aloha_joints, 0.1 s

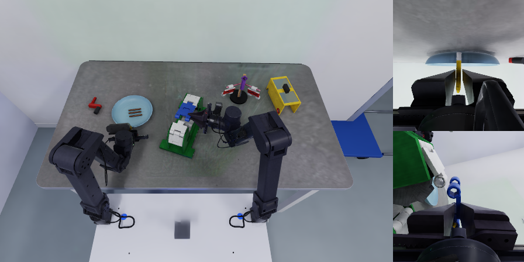R joints 17 117 47 66 -53 97, 387 -31 154, 33 95 0, 21 -8 97, 6. L joints -18 100 20 57 -19 -9, 379 243 51, 91 6 -41, -7 100 0, 7. Camera -166 -34 928, 52 -2 -85, -1 -100 2
[-0.314, 1.752, 0.351, 0.990, -0.333, -0.159, 0.08, 0.302, 2.048, 0.819, 1.144, -0.918, 1.687, 0.07]

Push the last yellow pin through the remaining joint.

[-0.315, 1.750, 0.352, 0.976, -0.334, -0.159, 0.00, 0.302, 2.048, 0.819, 1.144, -0.918, 1.687, 0.00]
